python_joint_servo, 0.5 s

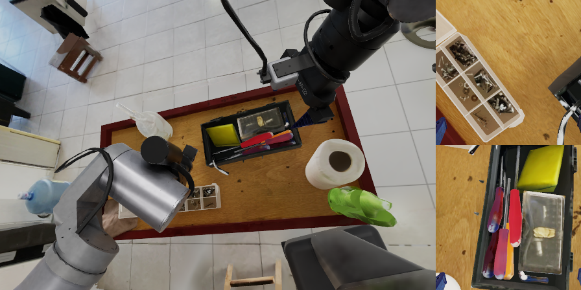R joints -78 -30 33 -84 -83 92 -120, 410 61 239, -3 57 -82, 100 4 -1, 103. L joints -85 102 -75 -126 84 78 -6, 339 366 196, 25 24 -94, 71 -71 1, 102. Camera 208 138 703, 33 20 -92, -25 -92 -29
right.servo_j([-1.364, -0.520, 0.571, -1.467, -1.455, 1.599, -2.088])
right.gripper.move(0.103)
left.servo_j([-1.476, 1.773, -1.318, -2.207, 1.461, 1.365, -0.104])
left.gripper.move(0.102)

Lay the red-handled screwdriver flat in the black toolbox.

finish()
